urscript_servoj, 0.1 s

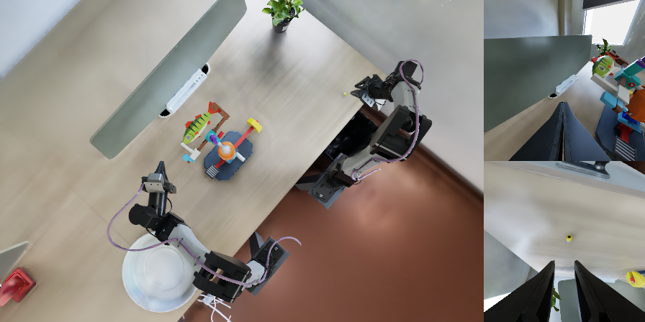R joints -77 105 65 -43 -31 95, 165 -531 72, 53 2 -85, -17 98 -8, 27. L joints 11 110 65 27 61 15, 494 164 216, 61 -78 -14, -78 -62 0, 0. Camera 240 50 1176, 7 -7 -100, -75 -66 0
servoj([-1.3367, 1.8403, 1.1376, -0.7524, -0.5423, 1.6502]) # right
rq_move(178) # right
servoj([0.1835, 1.9188, 1.1400, 0.4731, 1.0696, 0.2694]) # left
rq_move(255) # left

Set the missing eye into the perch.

servoj([-1.3509, 1.8766, 1.1153, -0.7298, -0.5817, 1.6799]) # right
rq_move(179) # right
